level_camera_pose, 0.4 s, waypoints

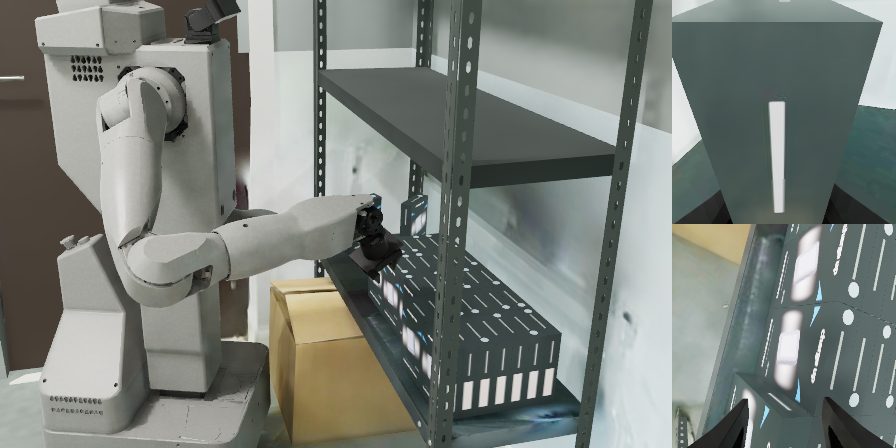R 107 669 1515, 25 82 51, 77 -49 41, 43. L 50 780 2095, 78 16 60, 59 9 -80, 37. Camera 889, 0 34 94, 100 0 0
R527667629525582551577451541043 L513695774578516560559509420037

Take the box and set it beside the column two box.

R533671617532581550580449531044 L536697791555521581583501444022
